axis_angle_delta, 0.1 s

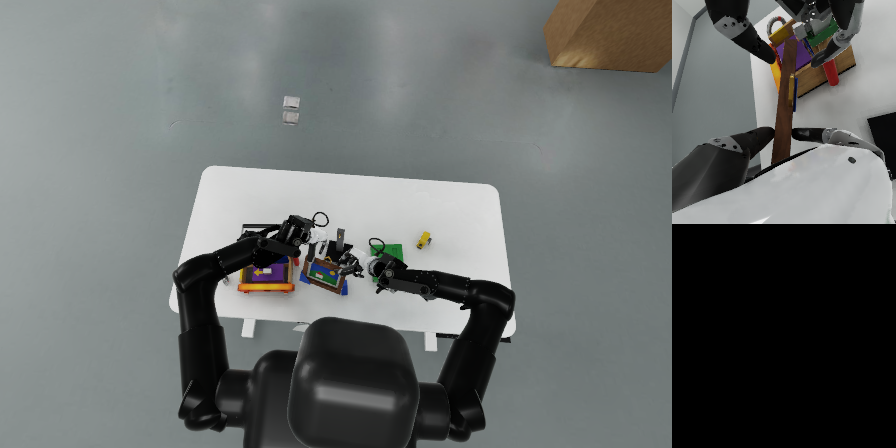R 366 4 165, -12 83 -54, 84 -20 -50, 14, tips -19 119 199, -20 161 220, -32 110 174, -53 115 167, -72 125 156. L 396 63 180, -51 -18 -84, 83 -37 -42, 34, tips 30 112 190, 32 181 200, 39 126 148, 60 131 142, 82 134 135. Camera 37 5 1247, 41 0 -91, 4 -100 1

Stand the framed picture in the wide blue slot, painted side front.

right position: 0.0 0.0 0.0; gripper: 0.0; thumb: 0.0 0.0 0.0; index: 0.0 0.0 0.0; ring: 0.0 0.0 0.0
left position: -0.9 0.0 -1.4; rotation: 0.19 0.98 -0.02 0.6; gripper: 4.0; thumb: 0.0 0.0 0.0; index: 0.0 -0.1 0.0; middle: 0.0 0.0 0.0; ring: 0.0 0.0 0.0
